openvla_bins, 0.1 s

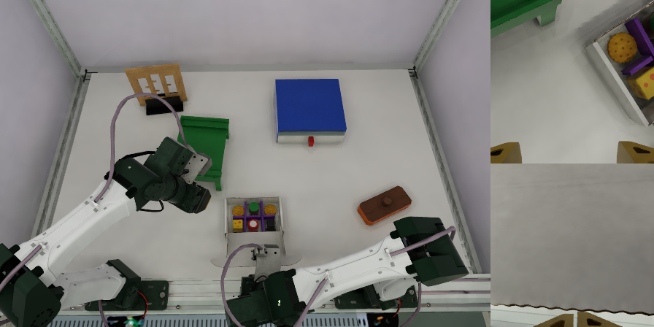R 25 277 845, -19 8 98, 98 8 19, 0. L -122 77 885, 33 21 92, 84 38 -38, 43. Camera 954, -1 -50 -87

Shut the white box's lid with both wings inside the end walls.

128 128 128 128 128 128 0 124 127 125 136 138 135 123
